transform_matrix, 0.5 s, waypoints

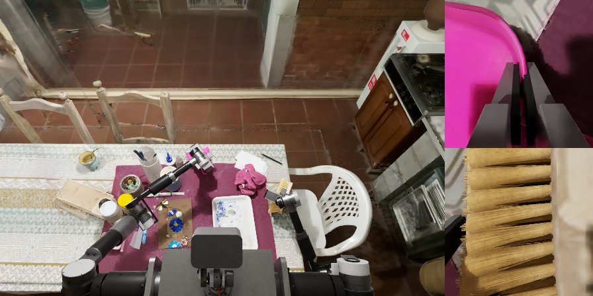R 482 -323 41, 45 -22 -86, -45 -89 0, 69. L 705 77 46, 38 -15 -91, -81 -53 -25, 2. Camera -85 -9 1349, 56 0 -83, 0 -100 0
right matrix: 0.771 -0.450 0.451 0.482 -0.389 -0.893 -0.225 -0.323 0.504 -0.002 -0.864 0.041; gripper: 0.069
left matrix: 0.448 -0.809 0.380 0.705 -0.834 -0.532 -0.148 0.077 0.322 -0.251 -0.913 0.046; gripper: 0.002

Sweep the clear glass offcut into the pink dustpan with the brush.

right gripper: 0.057
left matrix: 0.442 -0.813 0.380 0.682 -0.835 -0.527 -0.157 0.055 0.328 -0.248 -0.912 0.046; gripper: 0.000
